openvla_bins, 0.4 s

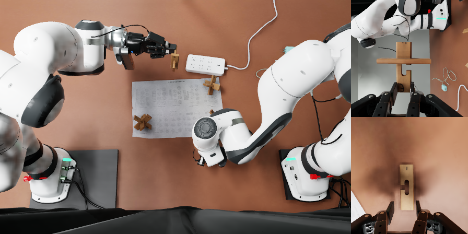R 130 158 1085, 12 35 93, -34 89 -30, 44. L -10 -249 924, 99 16 -5, -1 32 95, 27. Camera 1102, 1 -33 -94

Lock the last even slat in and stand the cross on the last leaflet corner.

128 129 132 128 128 128 127 128 128 128 128 128 128 1
